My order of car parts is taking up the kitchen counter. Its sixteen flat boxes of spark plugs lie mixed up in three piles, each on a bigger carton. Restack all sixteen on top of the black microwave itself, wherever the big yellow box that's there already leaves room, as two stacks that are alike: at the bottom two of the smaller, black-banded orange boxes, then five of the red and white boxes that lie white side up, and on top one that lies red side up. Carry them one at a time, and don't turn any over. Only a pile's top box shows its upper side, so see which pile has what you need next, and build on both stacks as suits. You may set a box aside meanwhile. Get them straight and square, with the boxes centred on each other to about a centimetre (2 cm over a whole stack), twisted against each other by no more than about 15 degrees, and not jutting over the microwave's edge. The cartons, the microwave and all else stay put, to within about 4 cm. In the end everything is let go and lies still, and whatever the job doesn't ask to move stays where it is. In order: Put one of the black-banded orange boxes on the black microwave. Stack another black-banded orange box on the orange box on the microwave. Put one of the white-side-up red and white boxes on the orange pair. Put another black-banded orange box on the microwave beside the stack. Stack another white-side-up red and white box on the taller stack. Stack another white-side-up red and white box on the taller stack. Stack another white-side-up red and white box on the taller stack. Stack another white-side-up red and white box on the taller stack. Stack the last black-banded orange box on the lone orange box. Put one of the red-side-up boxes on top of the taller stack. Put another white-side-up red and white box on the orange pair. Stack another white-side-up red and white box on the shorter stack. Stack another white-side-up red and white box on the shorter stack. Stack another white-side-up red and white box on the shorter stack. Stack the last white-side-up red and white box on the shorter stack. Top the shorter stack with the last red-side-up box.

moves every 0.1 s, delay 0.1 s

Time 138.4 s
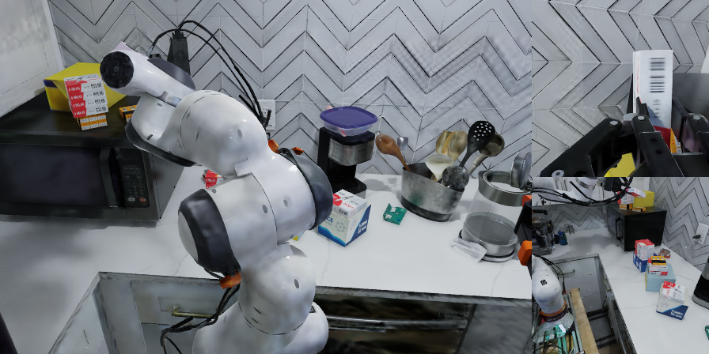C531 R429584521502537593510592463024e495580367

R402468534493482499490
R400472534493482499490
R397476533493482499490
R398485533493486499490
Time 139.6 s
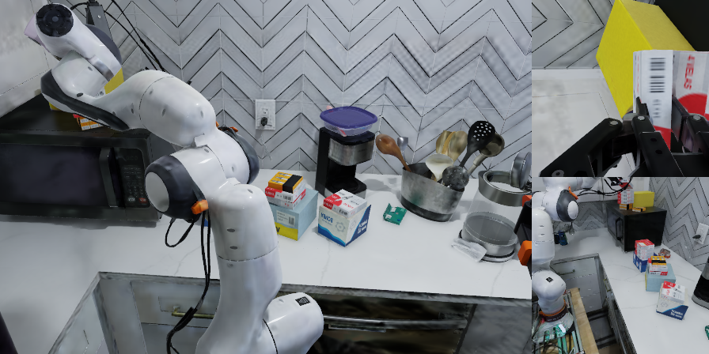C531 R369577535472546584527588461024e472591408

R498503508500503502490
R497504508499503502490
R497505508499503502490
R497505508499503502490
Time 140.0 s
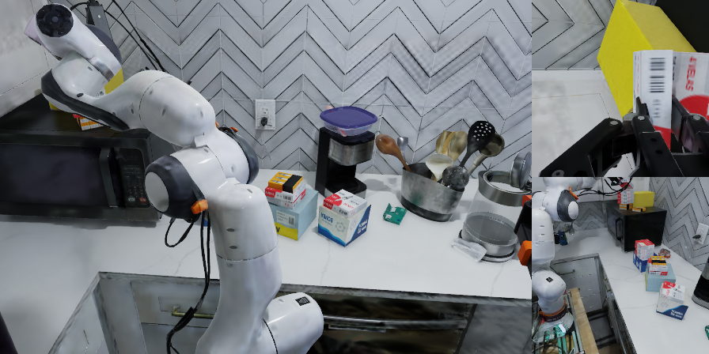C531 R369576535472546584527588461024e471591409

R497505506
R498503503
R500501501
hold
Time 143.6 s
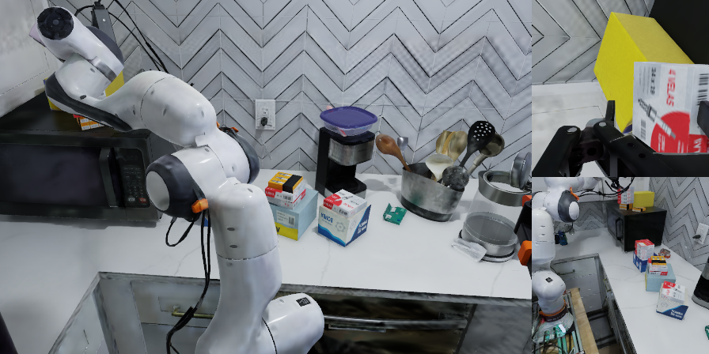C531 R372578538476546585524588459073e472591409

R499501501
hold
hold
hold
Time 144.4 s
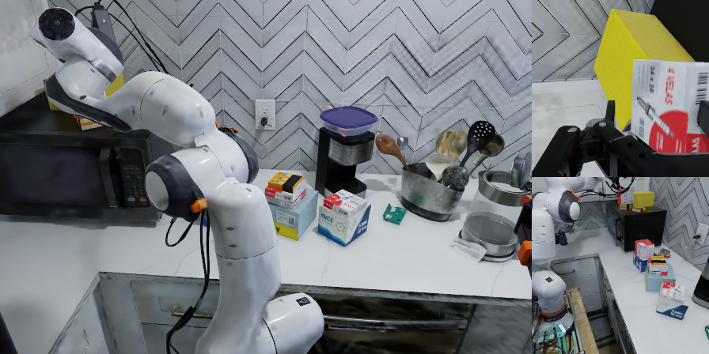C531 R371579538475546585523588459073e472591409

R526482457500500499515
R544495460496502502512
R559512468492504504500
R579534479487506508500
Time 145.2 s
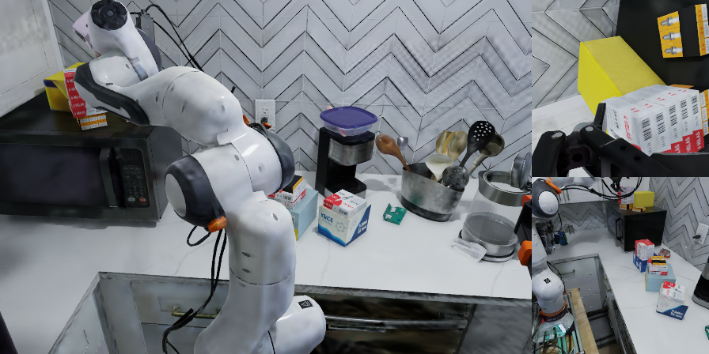C531 R394581531470555578509583445088e485582393

R599560473481508514500
R597561472481508514500
R594560472481507515500
R591560472481506515500
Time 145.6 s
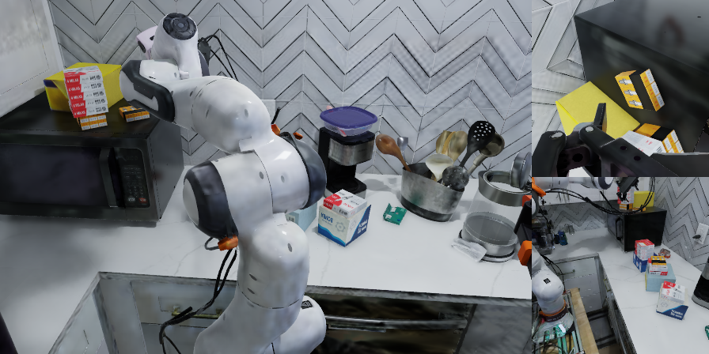C531 R427597530465564568489570429088e496580380

R587560471480506515500
R584559470479505515500
R581558470479504515500
R579556470479504516500
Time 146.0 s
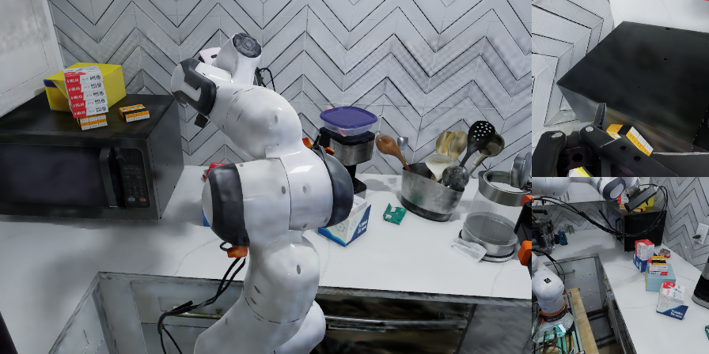C531 R456612528460569560473553420088e504580374

R578555471479504517500
R576553473479503517500
R575552474479503517500
R575551477479503517500
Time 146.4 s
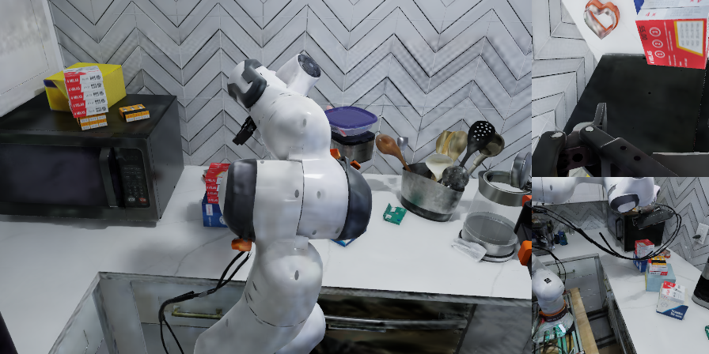C531 R484627524451572549460531414088e510581373

R575552481479504517500
R572549486482503514500
R570546490485502510500
R557539492489500506500
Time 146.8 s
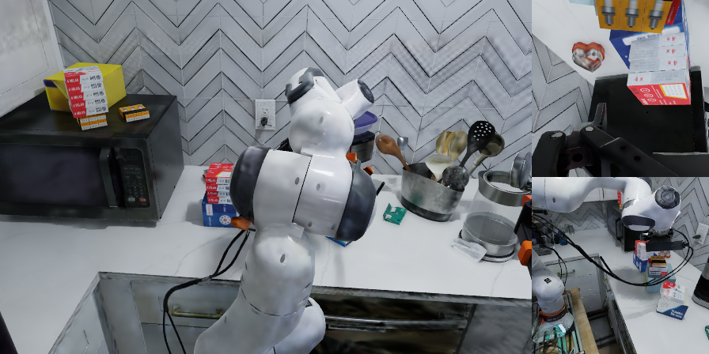C531 R509640519441570540452510413088e512581379

R546533494492499503500
R526523494493499501500
R511515494494498501500
R501508492495498501500
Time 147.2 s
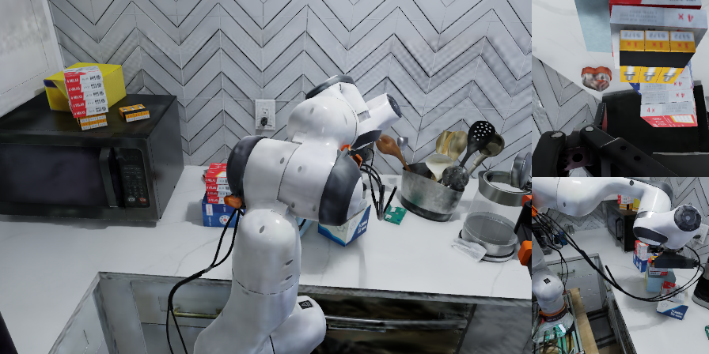C531 R523648520440570538451505413088e509582389

R498505491496498502500
R498504489496499503500
R497504487496499503500
R498504489496499502500
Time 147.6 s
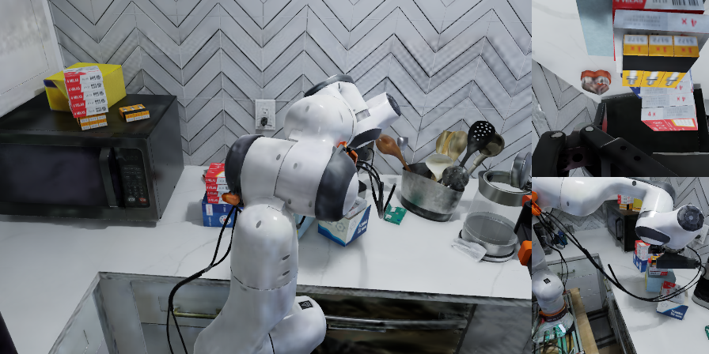C531 R523649520440571536452504412088e508582391

R498503492497500502500
R498503495
R498503498
R498502499
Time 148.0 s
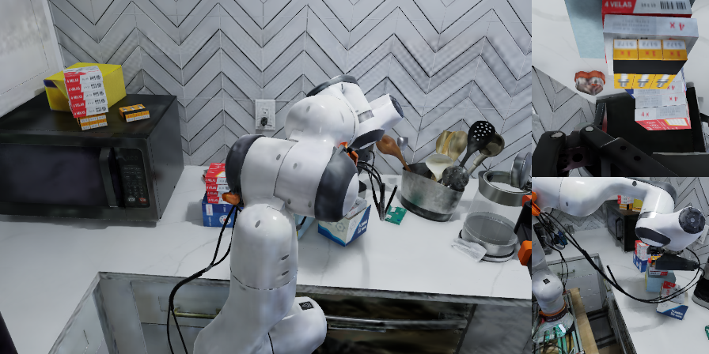C531 R523650518438570534453501412088e508582391

R498501499
hold
hold
hold
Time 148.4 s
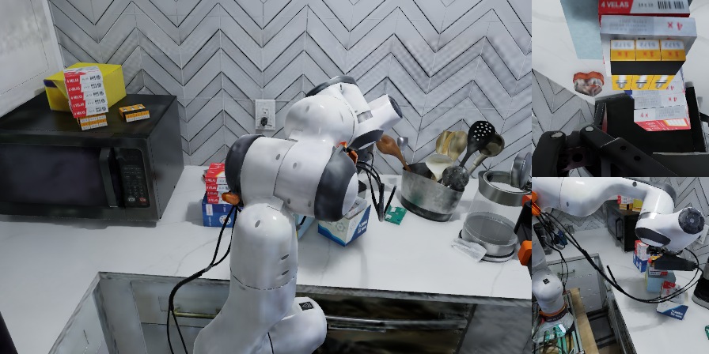C531 R523650518438571534452500412088e508582391

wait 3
R493509505
R487518510
R479528516
R475535522
R478537522
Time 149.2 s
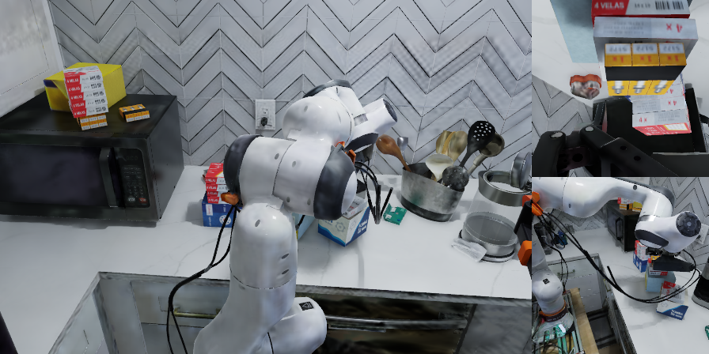C531 R519654518437571533452498412088e507582392

R483536519
R491529514503500498500
R496521511503500498500
R499512509504500499500
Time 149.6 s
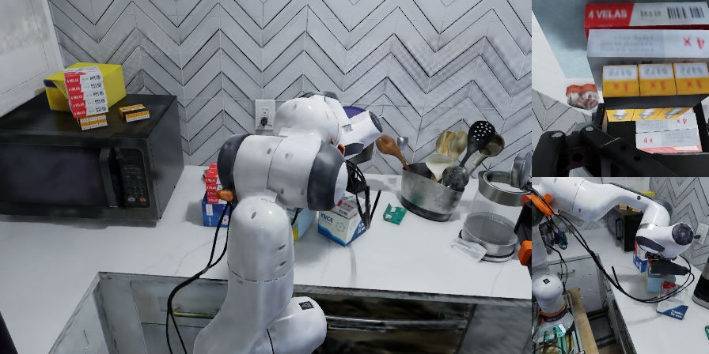C531 R514664522438571532452497412088e505583397

R500507508504500499500
R501503507504500499460
R501502507504500499460
R502498506503500499460
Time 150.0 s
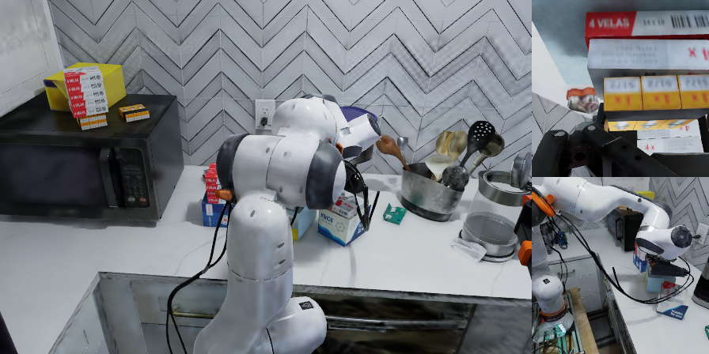C531 R514666522438571532452497413081e504583398

R502495505503500499460
R505485503503500499460
R507475501503500499460
R510460499503500500460
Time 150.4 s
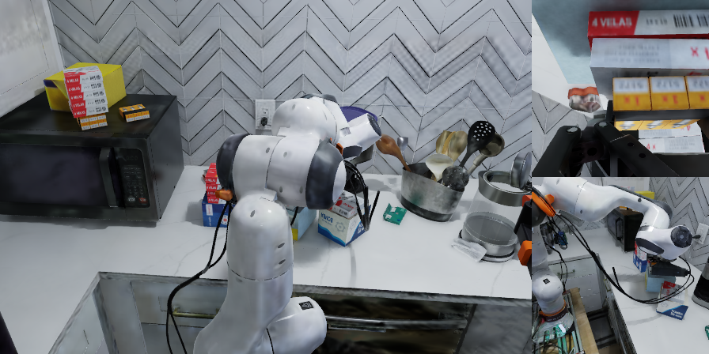C531 R514665523438571533452498413073e505583398

R513449497
R510457495
R507470494
R504484495
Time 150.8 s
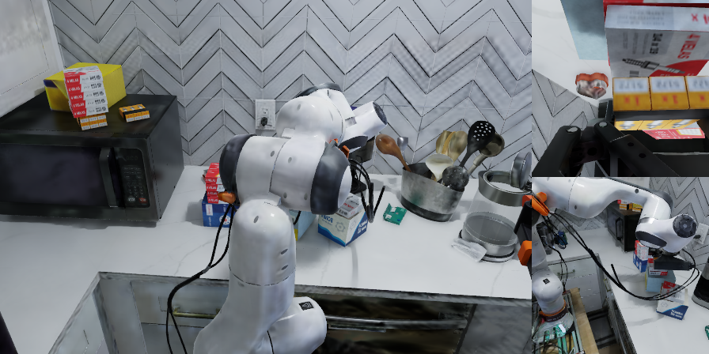C531 R516655523439570536451502413073e506582394

R502492496
R501495497
R501495497
R502495498
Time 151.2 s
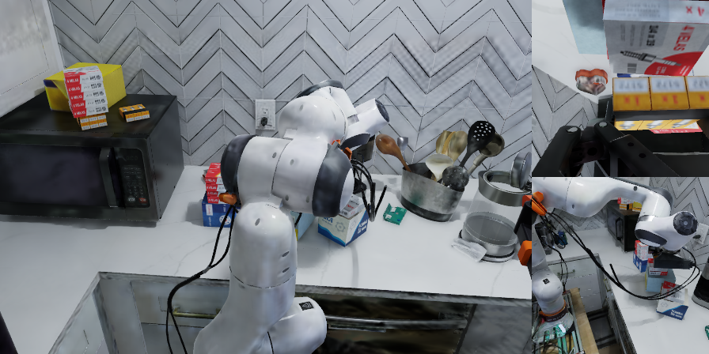C531 R516653522438570536451501413073e507582393

R502495499
R502497500
hold
hold
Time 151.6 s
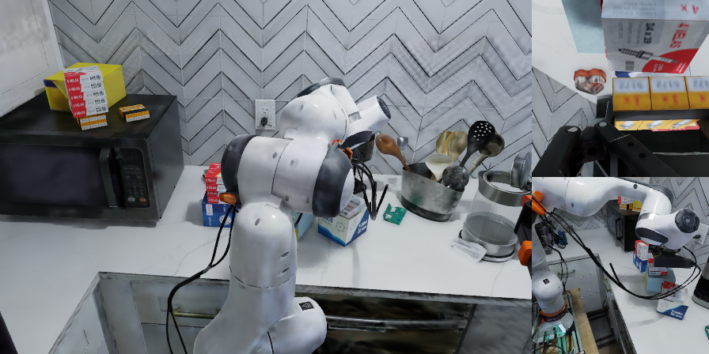C531 R517652522438570535451500413073e507582393

hold
R499502501
R499502501
hold
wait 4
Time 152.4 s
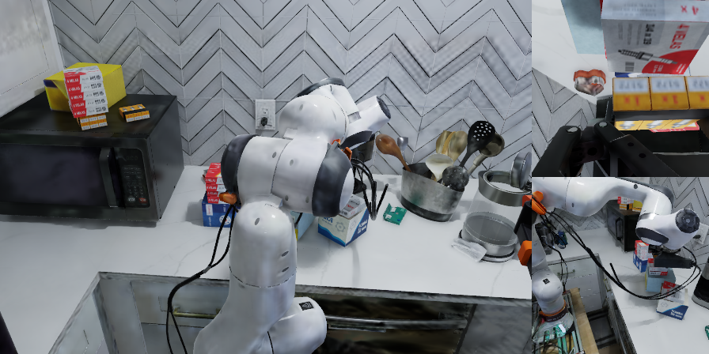C531 R517652522438571534452500412073e507582393

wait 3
R487489500500502500490
R473479500500505500490
R450467504500508499490
R431458507501510500490
R419455507502511501490
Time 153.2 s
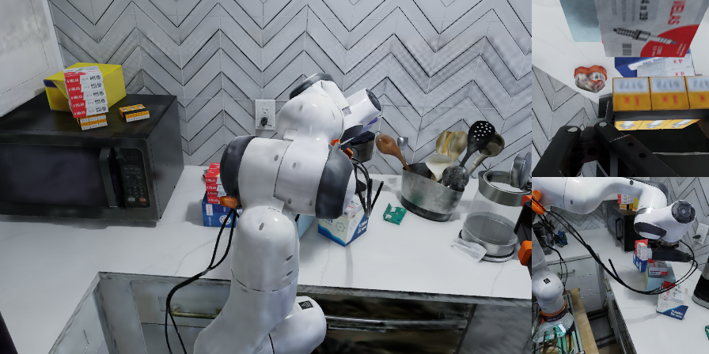C531 R509647524440572535448499415073e507582390

R416458506502511501490
R418462507502512501490
R420466508501512501490
R422468511501513500490
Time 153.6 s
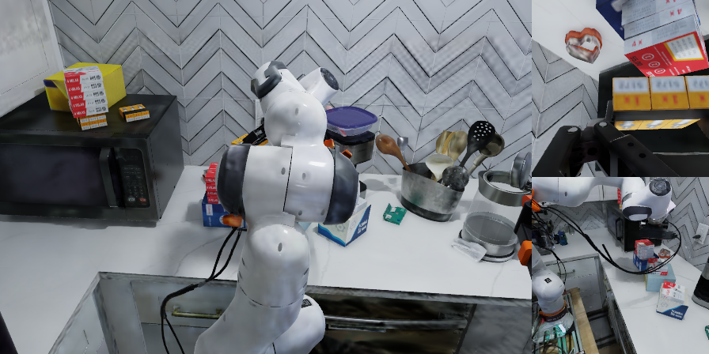C531 R484634529444572542439499420073e506581383

R422470514501513500490
R423470517501513500490
R423469521501512500490
R423470527501512499490
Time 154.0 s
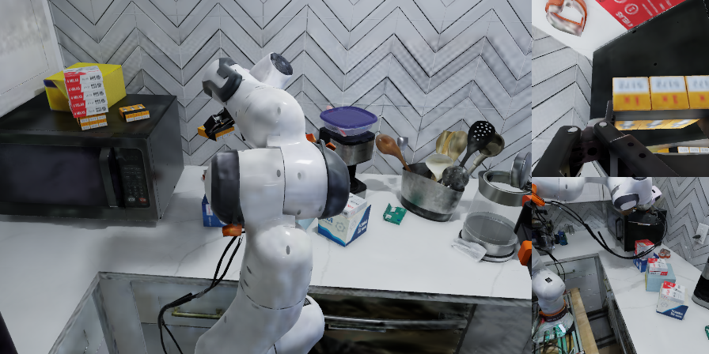C531 R458625532449571548431498428073e502580383

R422473532501513499490
R420475537501513499490
R419477540501513500490
R418479544501513500490
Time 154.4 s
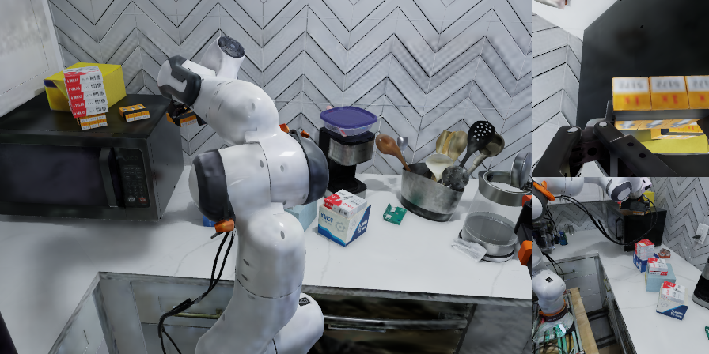C531 R435616538455572552423498436073e495581389

R418481547501513500490
R421485549502511500490
R424490550502509501490
R438496547501505501490
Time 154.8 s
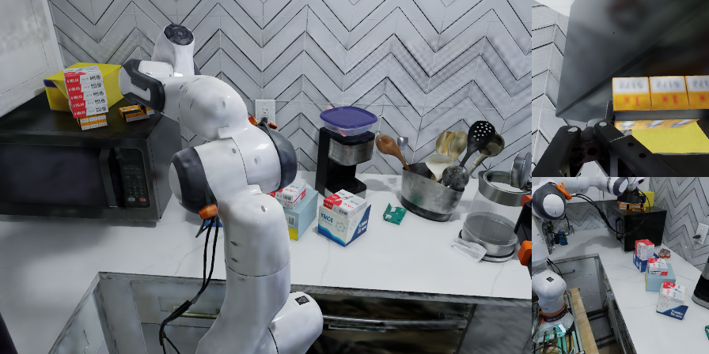C531 R411611547462572558416499446073e484585402

R451500543500503500490
R467508533
R477514524
R486511514
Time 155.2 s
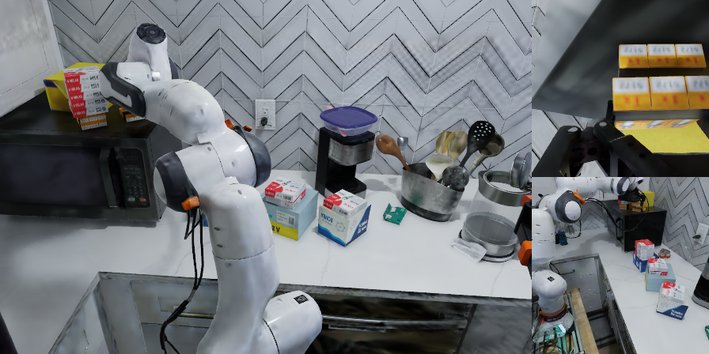C531 R396613557463572559414498449073e475593414

R493506508
R497499505
R499496504
R499497503
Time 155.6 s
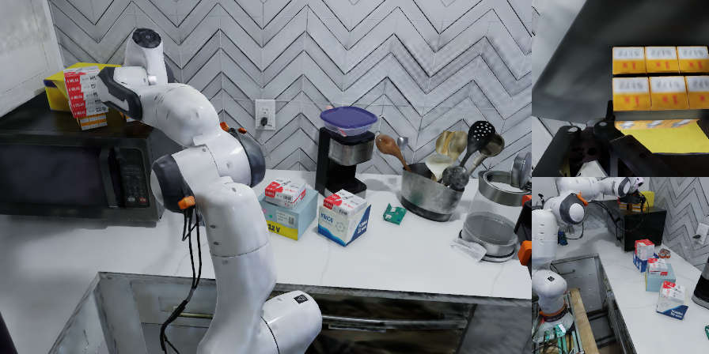C531 R394616559464572559414498449073e472596417

R499498503
R499500503
R500500503
R501501503
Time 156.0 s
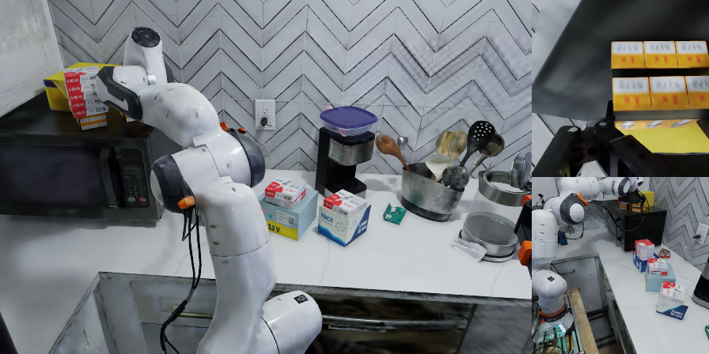C531 R393615559464572559414499449073e472596417

R501500502
R501500501
hold
hold
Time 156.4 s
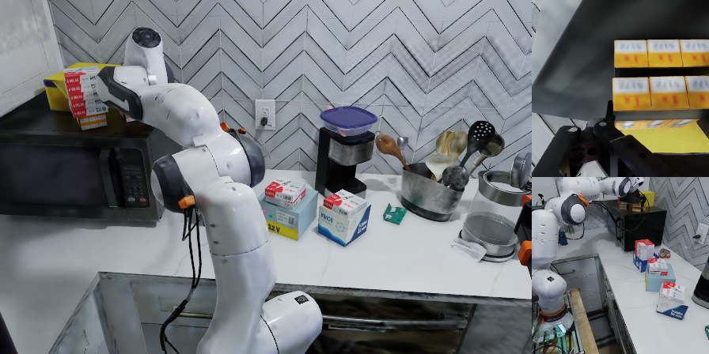C531 R394615560464572559414499449073e472596418

hold
R500504499
R500507500501501500490
R500508500
R500508500
R500506499501501501514
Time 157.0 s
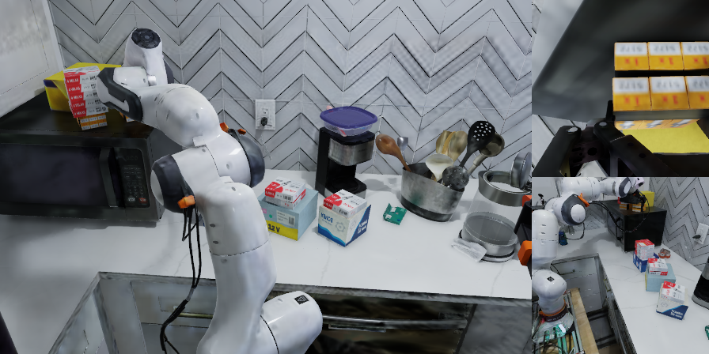C531 R393616560464572559414499449073e472596418

R500503499501501501511
R500502498501500501511
R500502498501500501506
R500502498
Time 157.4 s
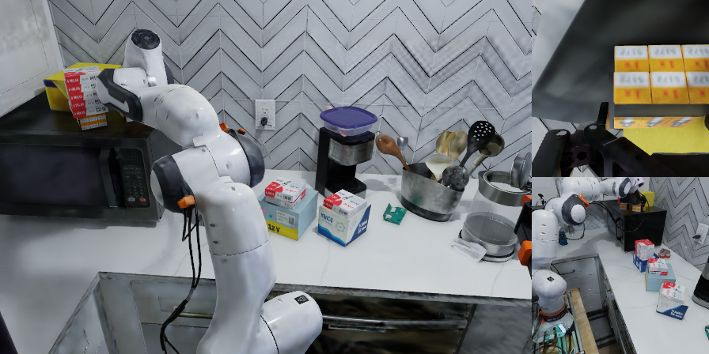C531 R393617560465572559413499450084e472597419

R500503498
R500504497
R500503496
R500501496
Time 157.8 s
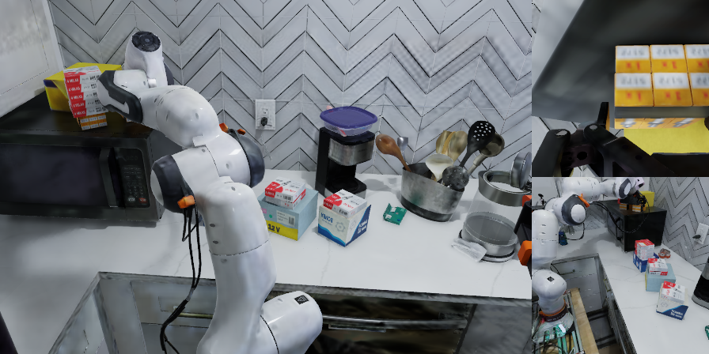C531 R393617561464571560413499450083e472596418

R500499496
R500498497
R500497497
R500495498
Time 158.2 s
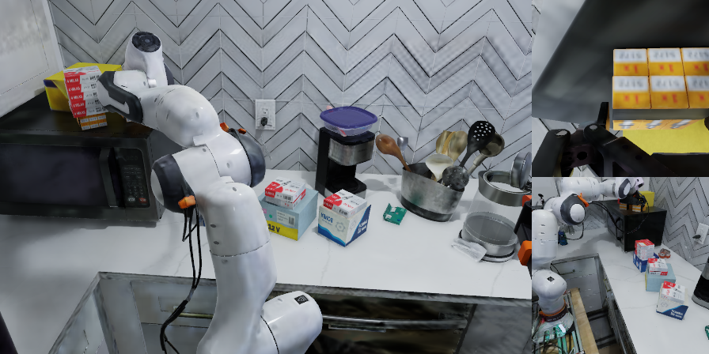C531 R393617560464571560413499450083e472596418

R502490496
R505484493
R512475486
R518467479
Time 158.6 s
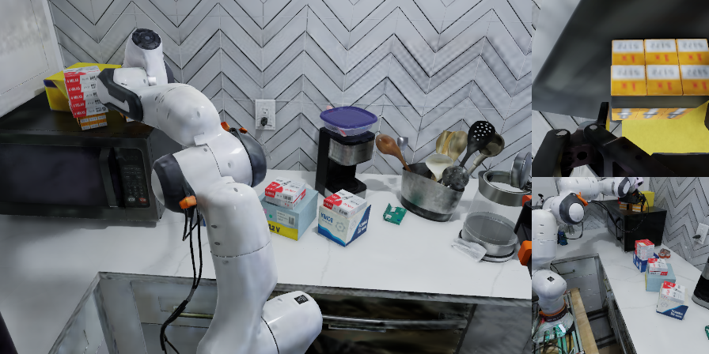C531 R394615559463571561414499450083e473595417

R532482472498497490505
R544499469498494481505
R562518463498490469500
R574529459499487461500
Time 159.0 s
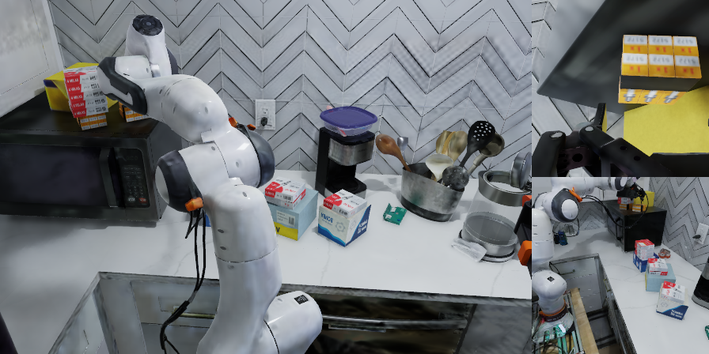C531 R401607552468573560415506447088e478590410

R582533454499485457500
R585533450499483455500
R586534448498483455500
R586534447498483455500
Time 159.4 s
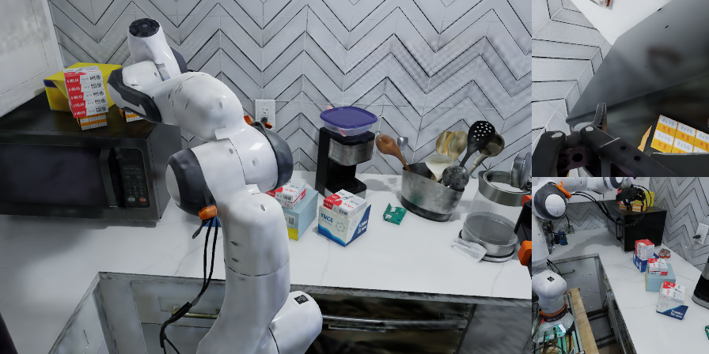C531 R423616541493581558432539438088e485584399

R584537448498483454500
R582538448498482454500
R574541451498483457500
R569541455498484460500
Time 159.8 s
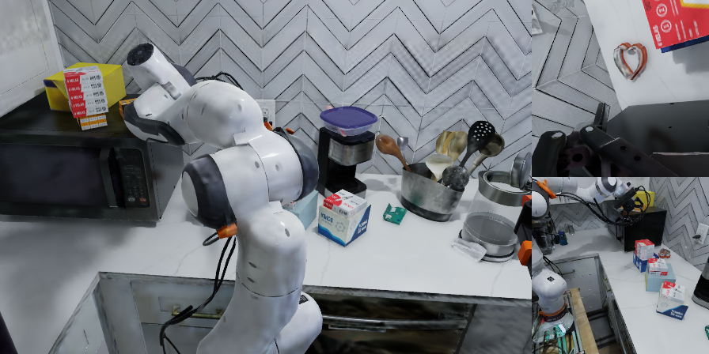C531 R447627528521578559467562429088e494581385

R556537464498489472500
R545532473499493483500
R528518485499496492500
R516505495500497496500
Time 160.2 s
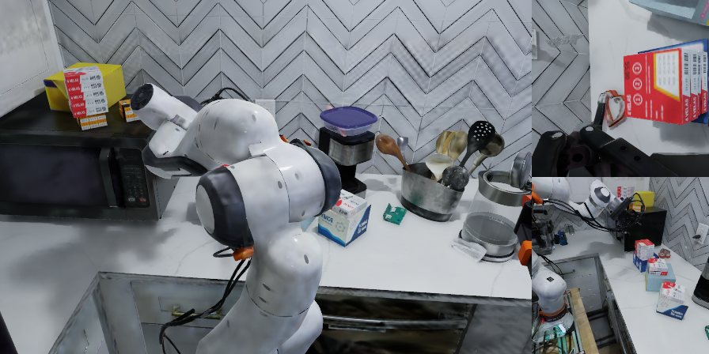C531 R462640516536572560492566426088e500580375

R508496501
R504492505
R504492507
R503492507
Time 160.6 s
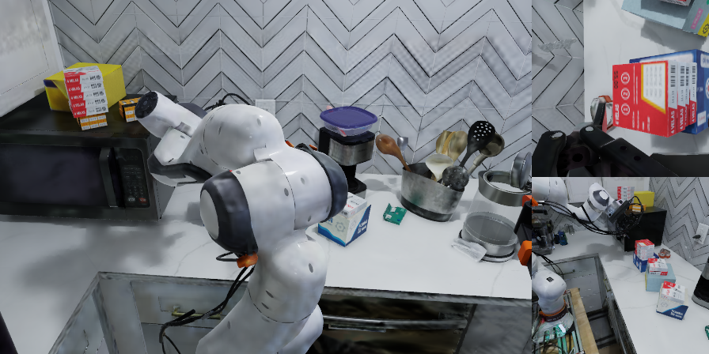C531 R464642514536572560494566425088e502580373

R503493507
R502494506
R500495505
R499497504
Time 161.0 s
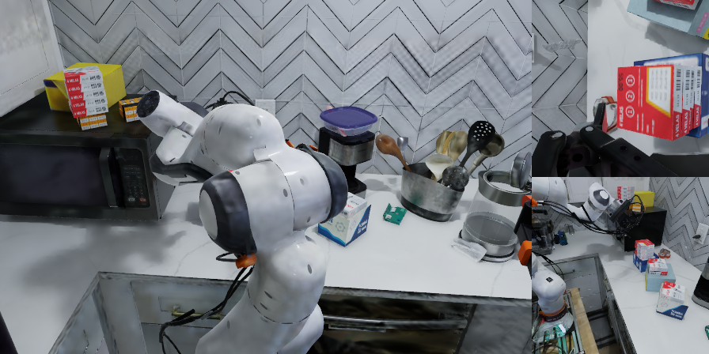C531 R466641515536571561495566425088e502580372

R499499503
R499501502
R499502502
R499502502
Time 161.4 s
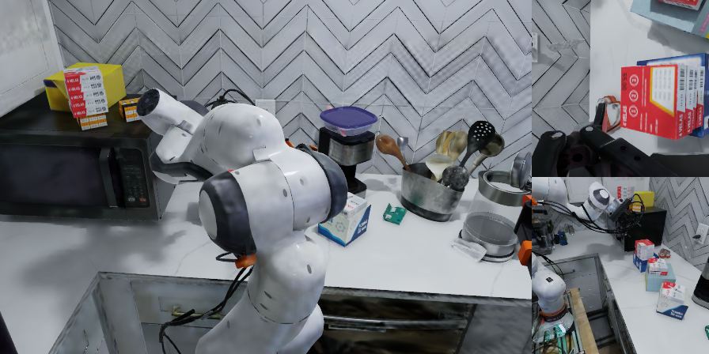C531 R465640515536570561496567426088e502580372

R499502501
R500501501
hold
hold
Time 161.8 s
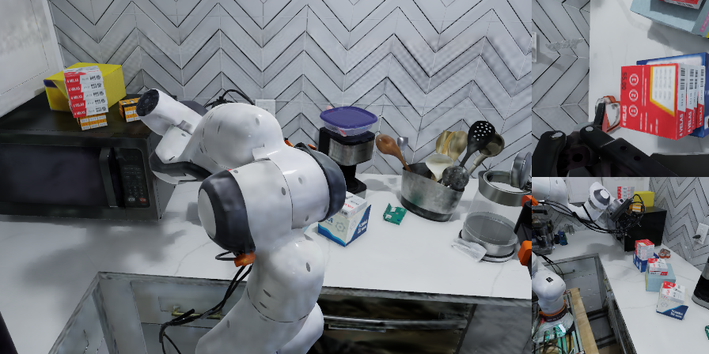C531 R465640516536570561496567426088e501580373

hold
hold
R502505531496501501460
R503510564491500501460
R502518585486500501460
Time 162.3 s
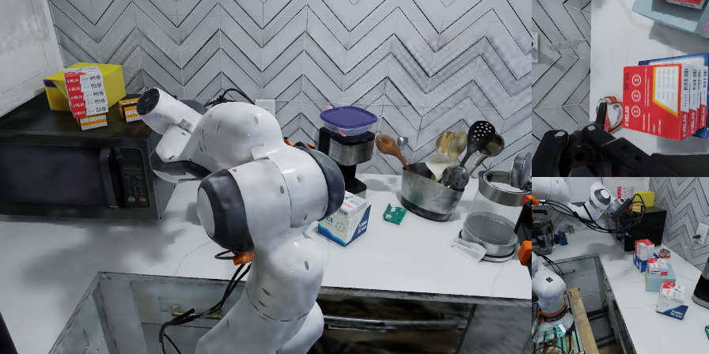C531 R466640518536571560496566425081e500580376

R500525596483500502460
R497532590485500501460
R494534580488499501467
R494536559492500500476
